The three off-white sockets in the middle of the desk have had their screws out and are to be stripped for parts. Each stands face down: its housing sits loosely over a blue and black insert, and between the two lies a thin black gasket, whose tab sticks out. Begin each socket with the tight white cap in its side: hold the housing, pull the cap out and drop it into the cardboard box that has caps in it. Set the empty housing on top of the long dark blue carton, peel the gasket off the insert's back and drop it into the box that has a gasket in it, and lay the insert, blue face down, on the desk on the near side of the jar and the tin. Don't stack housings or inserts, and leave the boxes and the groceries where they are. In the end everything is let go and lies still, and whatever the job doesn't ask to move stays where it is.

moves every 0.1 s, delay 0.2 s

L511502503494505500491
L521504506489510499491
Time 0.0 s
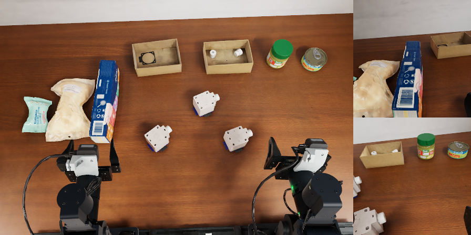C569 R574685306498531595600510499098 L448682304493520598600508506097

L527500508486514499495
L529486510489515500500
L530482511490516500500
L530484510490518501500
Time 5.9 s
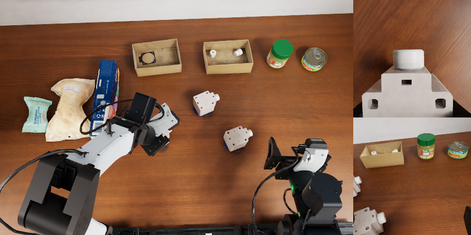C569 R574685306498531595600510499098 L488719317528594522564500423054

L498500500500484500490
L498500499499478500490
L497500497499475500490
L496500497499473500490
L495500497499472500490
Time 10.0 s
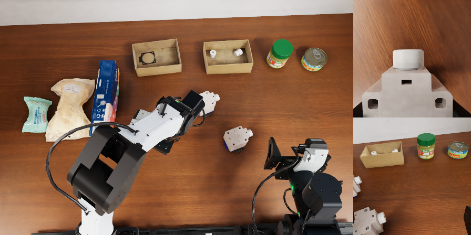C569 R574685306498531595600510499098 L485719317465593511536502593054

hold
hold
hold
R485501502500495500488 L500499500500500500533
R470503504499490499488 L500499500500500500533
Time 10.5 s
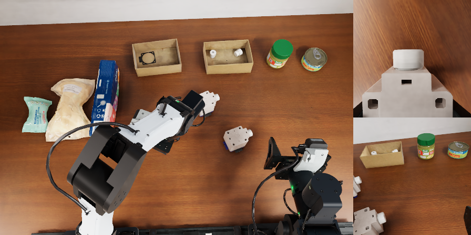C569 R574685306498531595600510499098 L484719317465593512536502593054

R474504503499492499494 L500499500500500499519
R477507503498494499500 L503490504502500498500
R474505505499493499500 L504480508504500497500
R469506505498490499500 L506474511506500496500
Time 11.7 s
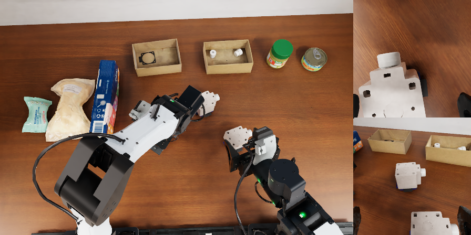C569 R540691310458537583590507543086 L485711320471593523555497584085

R461493503502481499500 L498488498501520499485
R458491503502480499500 L498488497501521499500
R453489503503478499500 L499490498501522499500
R457487504504480500500 L499491496500520499500
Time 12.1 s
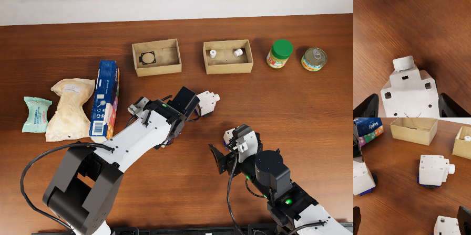C569 R530694310445541573581506558086 L484709321475592529569496572052

R456489503504480500500 L499491496500521498500
R453491503503479500500 L500491497500522498500
R455491504503480500500 L501491496500521498500
R455494504504480500500 L502492496500522498500
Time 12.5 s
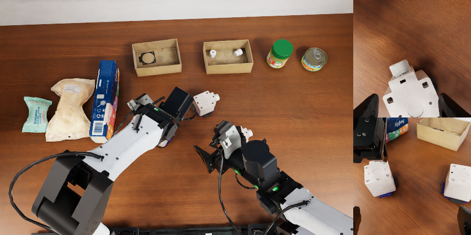C569 R517695311433543561569505572086 L483707322481592534581495558052

R453497504504479500500 L502492496500522497500
R454500503504480500500 L501492495500521497500
R459508503504480500500 L501492495501523497500
R462515503504480501500 L502492496501526497500
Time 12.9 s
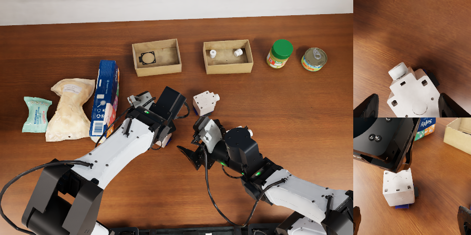C569 R505698312424544547555504584086 L483706322488593536590495543052

R470515502503484500500 L502493495501522498500
R477515501503488501500 L503492495501524497500
R480512502504491502500 L503492495501527497500
R484508502503494501500 L502491496501530496500
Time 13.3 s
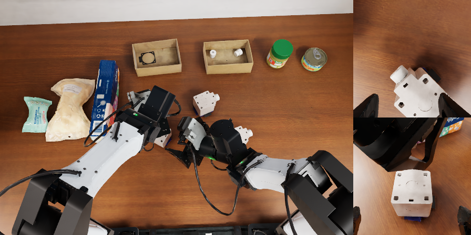C569 R497705313418544536542503591086 L482704322496593537597494525052

R488502500502495501500 L504490496501532496500
R490493501503496502500 L505491496502533496500
R490492502503497502500 L505491495502534496500
R491493502503497502500 L505491495502534496500
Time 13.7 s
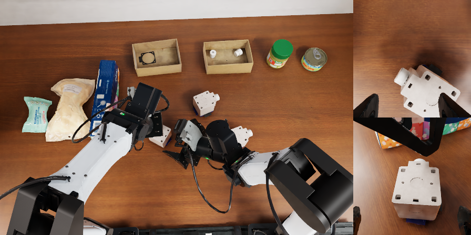C569 R495709313417544534539503592086 L480703323507593536600493500052

R491493502503497502500 L506491495502534495500
R494495502 L506490495502534495500
R496498500 L507488497503534494500
R498499500 L508486500504534494500
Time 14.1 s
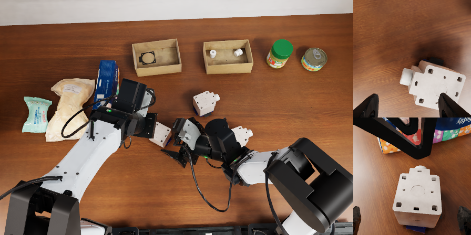C569 R494707314416542533537502593086 L478703322517594531596491473052

L508486503504534493500
L507489503504535493500
L507491502503535493500
L507491502504534493500
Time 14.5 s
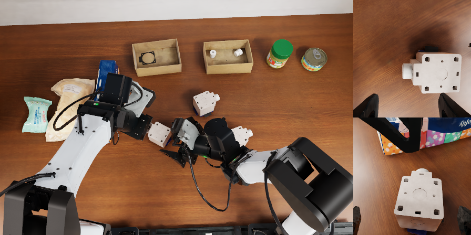C569 R493707314415542532536502593086 L476701322528593523584488448052

L507490504505534493500
L506490504505534493500
L506491504505533492500
L505491505505533492500
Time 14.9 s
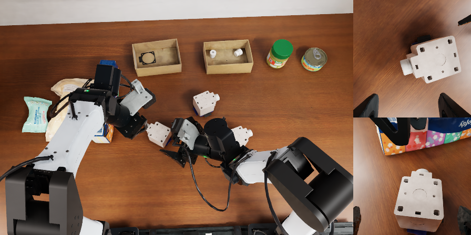C569 R493707314415542532536502593086 L474700322535593512565485426052

L505492504505533492500
L504492506505533492500
L504493505505532491500
L503494506506531491500
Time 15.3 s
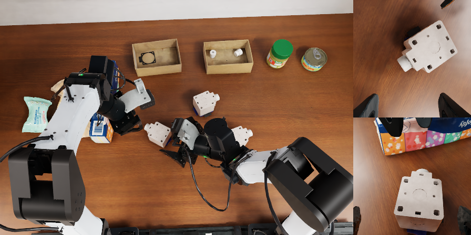C569 R493707314415542532536502593086 L472700323539592498540481411052

L502495506505531491500
L501496506505531492500
L501497506505531492500
L500499505505530492500
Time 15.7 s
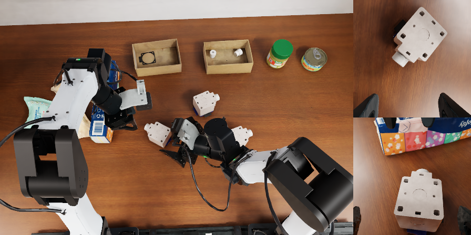C569 R493707314415542532536502593086 L470700323540590485512478403052

L499501505504530493500
L498504504504530494500
L498507504504530494500
L501508502504522494500
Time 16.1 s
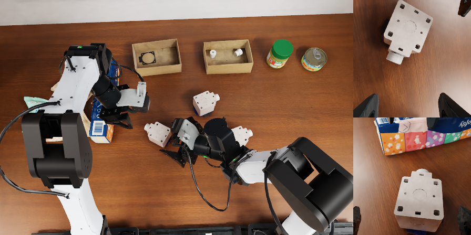C569 R493707314415542532536502593086 L469701324538588473484477404052

L505508501503514495500
L507506499502507495500
L508507499502504496500
L509509499502503496500
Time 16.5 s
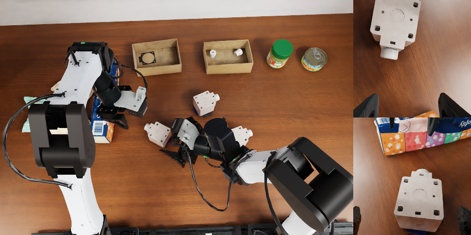C569 R493707314415542532536502593086 L467703324534588468468479408052

L509510496500502496500
L509508494499502496500
L509506494499502496500
L509505495499502496500
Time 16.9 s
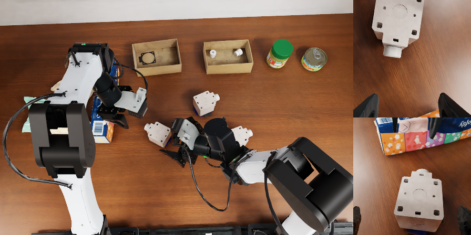C569 R493707314415542532536502593086 L467705325534589470467481408052

L509504495499501496500
L509504495499501496500
L509504495499501496500
L509502496499501496500
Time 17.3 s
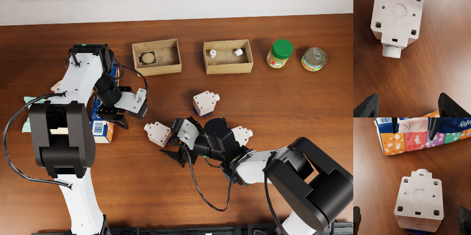C569 R493707314415542532536502593086 L467706325534589469466481408052

L508500498500501497500
L505499499
L502499500
hold
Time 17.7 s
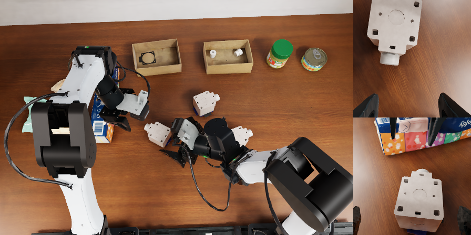C569 R493707314415542532536502593086 L469706324536588468465481408052

hold
hold
hold
R501498503500505500500 L503497504500503500500
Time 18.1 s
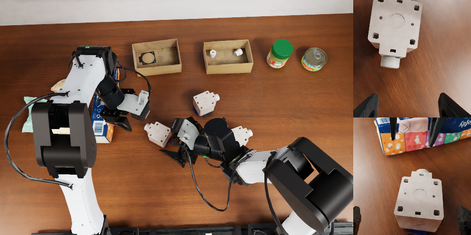C569 R493707314415542533536501593086 L470706324536587468464481408052

R501496506500508500500 L506494506500505500500
R501495507499510500500 L508493509500507500500
R502494508499510500500 L507493510501506500500
R502493507500508500500 L505496509501506500500
R502492505500505501500 L504500508501505501500
R501492503501504501500 L504502508501505501500
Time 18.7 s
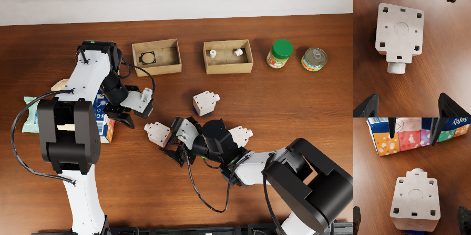C569 R493707315418543538543502590086 L472705326535587465459481411052

R500491502501503501500 L504503508501505501500
R500492501 L502501506501504501500
R500491501 L500500504500503502500
R500493501 L499498503
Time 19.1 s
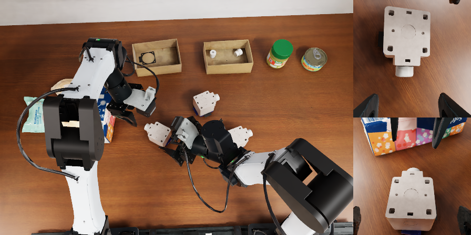C569 R493707316419543540545501589086 L474706327534587464455482413052

R501496500 L498498503
L498499503
L497499503
L498499502
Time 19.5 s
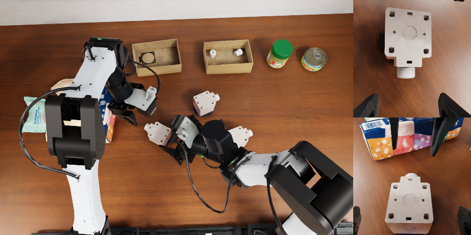C569 R493705316419542541546501589086 L474706328534587464454482413052

hold
hold
hold
hold
